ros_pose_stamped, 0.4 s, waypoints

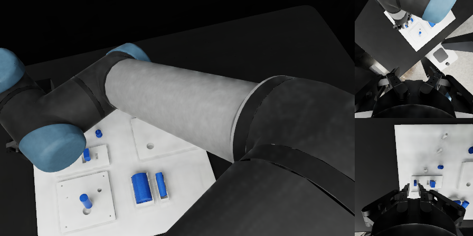R 524 157 66, 0 0 -100, -6 -100 0, 26. L 326 249 324, 1 1 -100, -69 -73 -2, 85. Camera 149 6 757, 48 -16 -86, -30 -95 1
right_pose: {position: {x: 0.5242, y: 0.1565, z: 0.0661}, orientation: {x: -1.000, y: 0.029, z: -0.001, w: 0.001}}
right_gripper: {position: 0.0255}
left_pose: {position: {x: 0.3255, y: 0.2492, z: 0.3240}, orientation: {x: -0.929, y: 0.370, z: -0.001, w: 0.008}}
left_gripper: {position: 0.0849}

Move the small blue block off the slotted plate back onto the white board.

right_pose: {position: {x: 0.5259, y: 0.1513, z: 0.0418}, orientation: {x: -1.000, y: 0.029, z: 0.000, w: 0.001}}
left_pose: {position: {x: 0.3255, y: 0.2492, z: 0.3239}, orientation: {x: -0.929, y: 0.370, z: -0.001, w: 0.008}}
left_gripper: {position: 0.0850}
